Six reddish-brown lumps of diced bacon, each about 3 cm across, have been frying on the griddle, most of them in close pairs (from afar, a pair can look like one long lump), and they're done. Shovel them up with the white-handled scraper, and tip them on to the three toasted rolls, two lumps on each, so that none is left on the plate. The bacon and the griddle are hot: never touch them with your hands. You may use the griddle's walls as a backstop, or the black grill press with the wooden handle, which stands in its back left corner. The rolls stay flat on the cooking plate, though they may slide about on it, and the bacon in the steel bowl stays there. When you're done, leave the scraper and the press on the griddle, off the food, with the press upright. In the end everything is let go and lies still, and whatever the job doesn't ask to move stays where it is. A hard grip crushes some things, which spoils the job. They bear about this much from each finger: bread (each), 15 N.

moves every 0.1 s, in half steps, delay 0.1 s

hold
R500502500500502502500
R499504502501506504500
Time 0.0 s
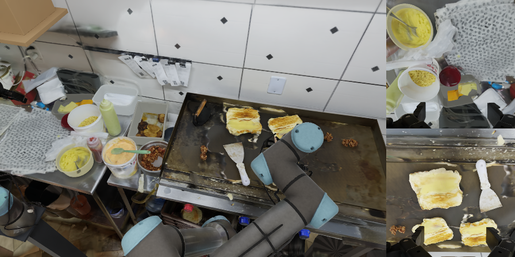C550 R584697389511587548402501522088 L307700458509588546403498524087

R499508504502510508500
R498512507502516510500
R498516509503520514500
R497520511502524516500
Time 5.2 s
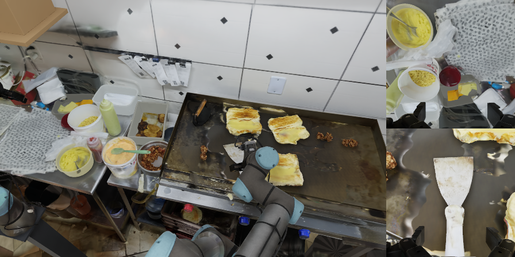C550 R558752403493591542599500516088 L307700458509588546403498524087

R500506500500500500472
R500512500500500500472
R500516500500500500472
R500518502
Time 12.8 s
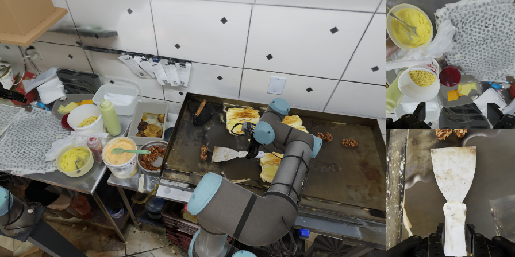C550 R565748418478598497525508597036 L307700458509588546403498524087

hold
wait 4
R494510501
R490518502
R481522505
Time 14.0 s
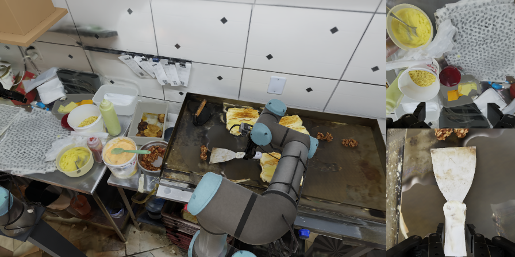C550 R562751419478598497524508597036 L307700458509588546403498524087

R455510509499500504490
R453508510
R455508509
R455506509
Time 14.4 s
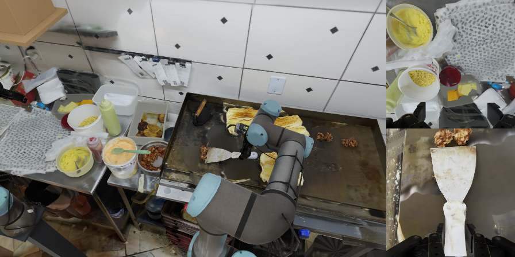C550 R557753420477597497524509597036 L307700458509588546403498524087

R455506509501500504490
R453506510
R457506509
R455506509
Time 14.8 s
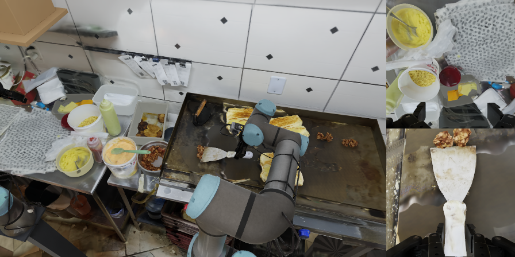C550 R552753422476597497524509597036 L307700458509588546403498524087

R455506509501500504490
R453506510
R457506509
R455506509
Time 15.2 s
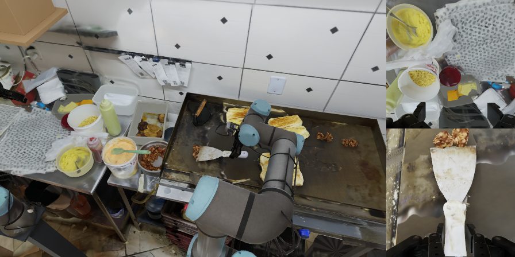C550 R547754423475597497524509597036 L307700458509588546403498524087

R455506509
R453506510501500504490
R459504508
R457504509
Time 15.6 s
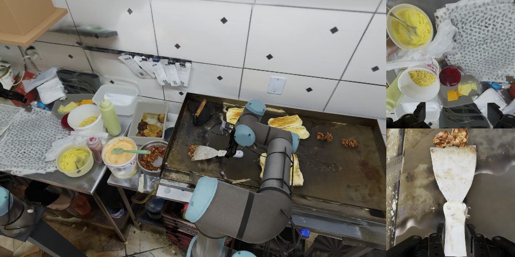C550 R541755424474597498524509597036 L307700458509588546403498524087

R457504509
R455506509
R457506509501500504490
R455506509
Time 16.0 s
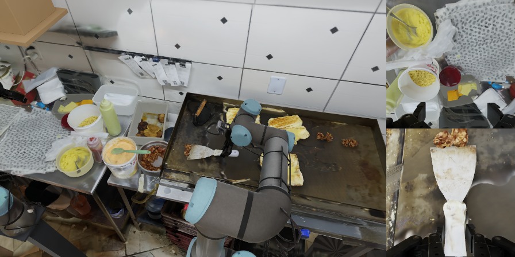C550 R536755425473596498523509597036 L307700458509588546403498524087

R455504509
R453506510
R457504509
R455504509501500504490
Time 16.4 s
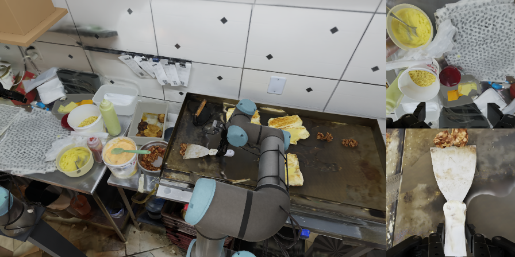C550 R531756426472596498523508597036 L307700458509588546403498524087

R455504511
R453504512
R457504511
R459504510
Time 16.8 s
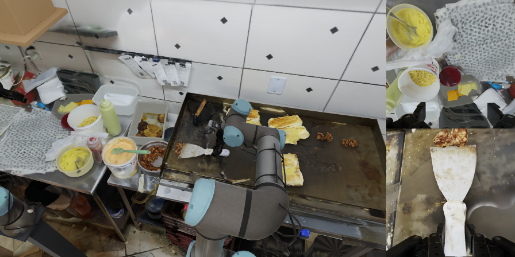C550 R526756427471596498523509597036 L307700458509588546403498524087

R461502510500500502490
R463502509
R465500509
R467500508
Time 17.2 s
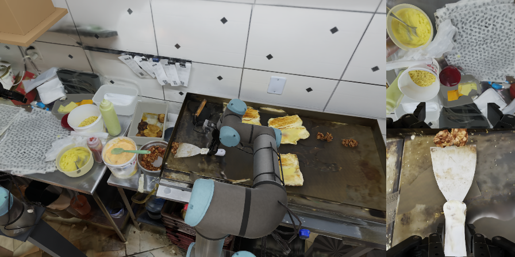C550 R521757428470596498523509597036 L307700458509588546403498524087

R467500508
R469500508
R471500507
R473498507
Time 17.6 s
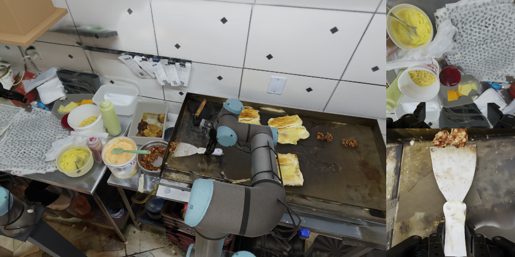C550 R517757429470595498523509597036 L307700458509588546403498524087

R479498507
R483498506
R485498506
R491498504
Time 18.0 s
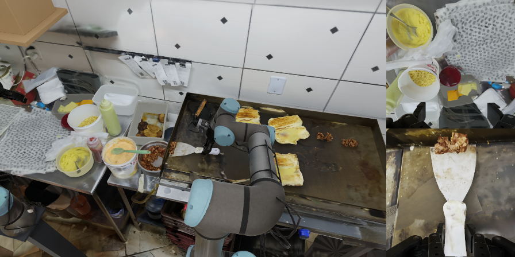C550 R515757430470595498523509597036 L307700458509588546403498524087

R494496501
R500492500501500506490
R506486499502500510490
R514480497504500517490
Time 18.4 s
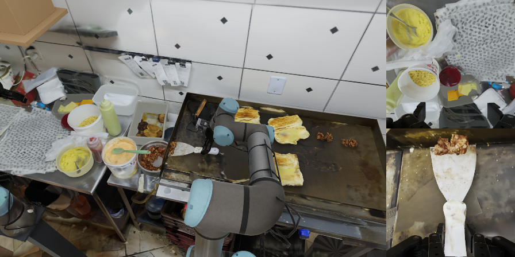C550 R514757430470595499523509597036 L307700458509588546403498524087

R521474495506500525490
R529472493507500527490
R533470492507500529490
R531472492506500525490
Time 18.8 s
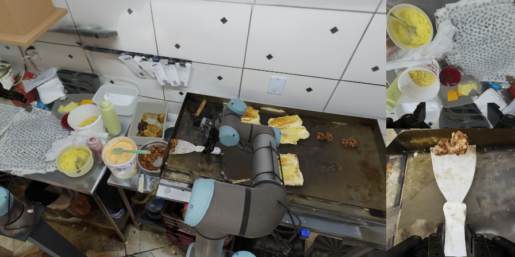C550 R516754430461592500522509597036 L307700458509588546403498524087

R527474493505500519490
R517482496503500514490
R512488497502500508490
R505492497
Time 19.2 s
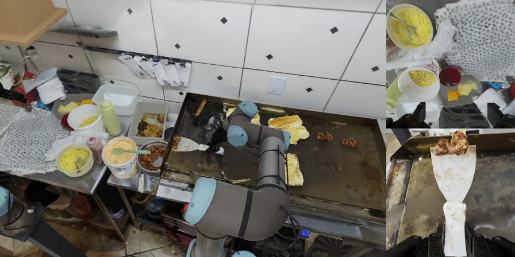C550 R519751429454589502522509597036 L307700458509588546403498524087

R503496497
R501496498
hold
hold
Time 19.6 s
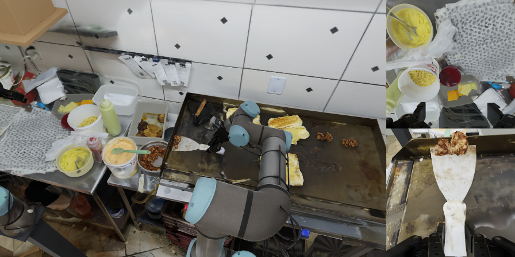C550 R520751429452588503521509597036 L307700458509588546403498524087

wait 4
R518500508500506498490
R567496526497524497490
R640490549494550491490
R723482567493580487490
R699484559493570489490
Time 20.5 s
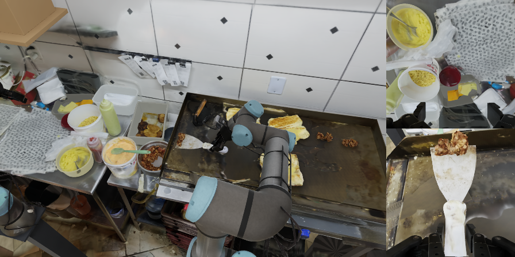C550 R527750431454589506530509595036 L307700458509588546403498524087

R751478554493586487490
R785474541493596487490
R734478529494580491490
R754476516494586491490
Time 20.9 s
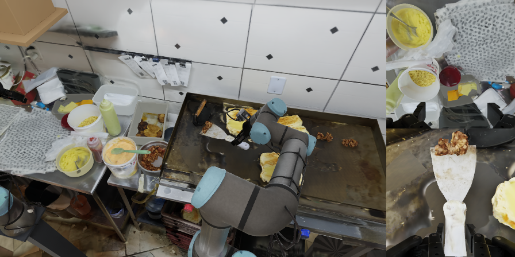C550 R556747438463591518561510578036 L307700458509588546403498524087

R740476501496580493490
R707480495496568493490
R651486493499550494490
R594492495499532496490
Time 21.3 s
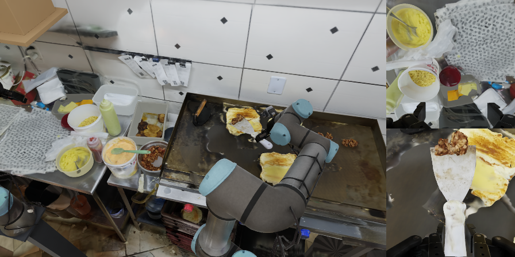C550 R584745439473593526584509554036 L307700458509588546403498524087

R551496497500516498490
R527498499500508500490
R513500501
R509500502
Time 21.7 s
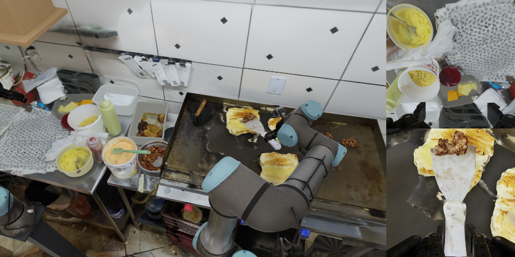C550 R592744438477593529589508546036 L307700458509588546403498524087

R505500503
hold
hold
hold
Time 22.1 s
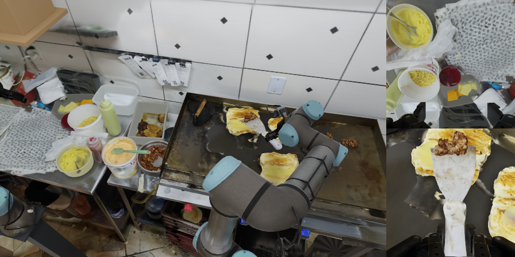C550 R593744438477593529589508545036 L307700458509588546403498524087

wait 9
R498488500488500493490
R497478503474500486490
R494466510462502481490
R493460514455502476490
R492452518452502475490
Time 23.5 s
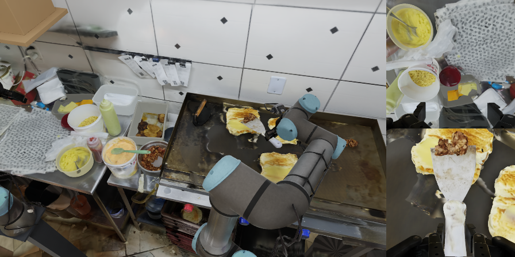C550 R592742439481596521589508545036 L307700458509588546403498524087

R490444519450500473490
R492440518452500473490
R492438517452500475490
R496438509462500479490
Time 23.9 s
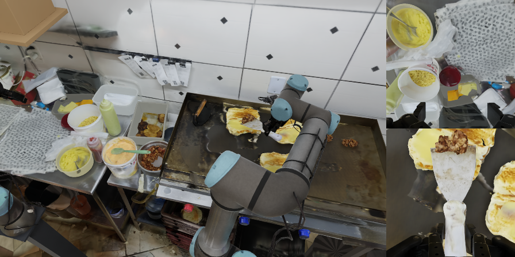C550 R591736441490599503590508543036 L307700458509588546403498524087

R502438500469500483490
R509426485481500490490
R516412473490500494490
R517418471498500499490
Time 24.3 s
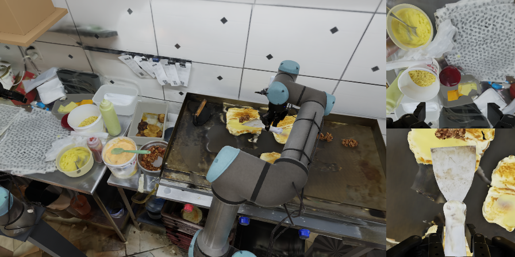C550 R591728441498599487590507542036 L307700458509588546403498524087

R515426471502500501490
R513444478
R509464487
R506480492
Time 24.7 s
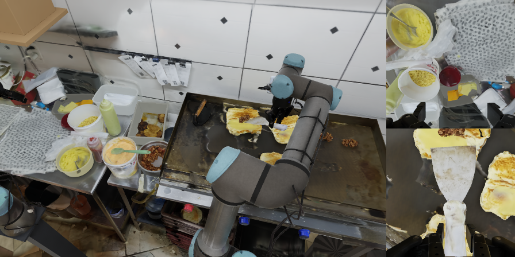C550 R593719438498599487590507542036 L307700458509588546403498524087

R503488497
R502492500
R502494500
R502496500
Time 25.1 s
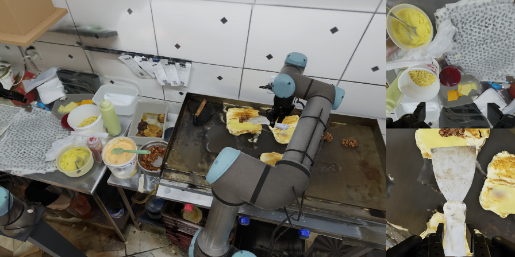C550 R593717437498599487590507542036 L307700458509588546403498524087

hold
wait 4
R516508498502506501490
R561528489509518504490
R625554472518536506490
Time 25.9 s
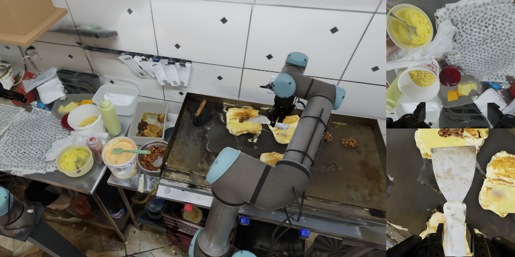C550 R594717437498599488591507542036 L307700458509588546403498524087

R694584445529556509490
R753606409539574509490
R712588417533562508490
R730594388536568505490
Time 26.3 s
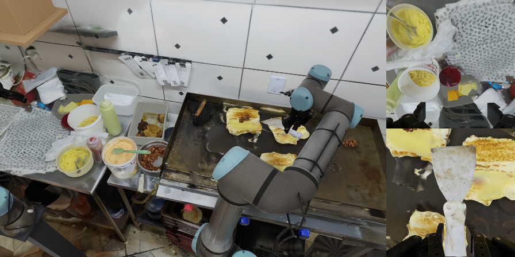C550 R614725432493600499597507523036 L307700458509588546403498524087

R665568411528550503490
R681574384532556502490
R682576365533558500490
R676574354535558499490
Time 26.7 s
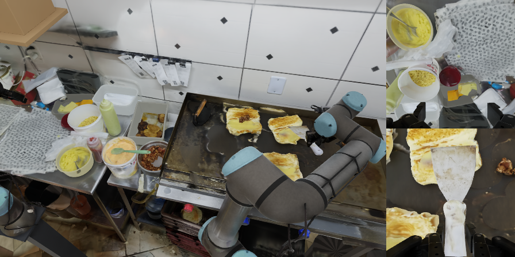C550 R638735420493599514600507500036 L307700458509588546403498524087

R645562370529550499490
R598542405520534499490
R557526440512522499490
R529514468506512499490
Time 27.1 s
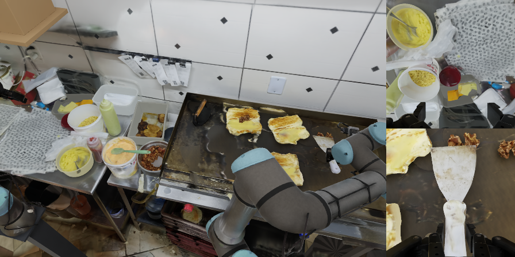C550 R656742405498596527598508480036 L307700458509588546403498524087

R513508484502506500490
R504506493
R501504498
hold
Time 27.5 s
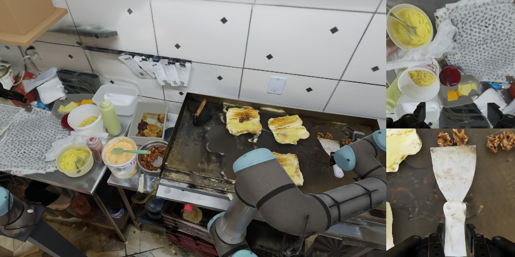C550 R659743402499596529597508477036 L307700458509588546403498524087

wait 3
R499508502
R499516502
R499524504
R501530504
R501532506
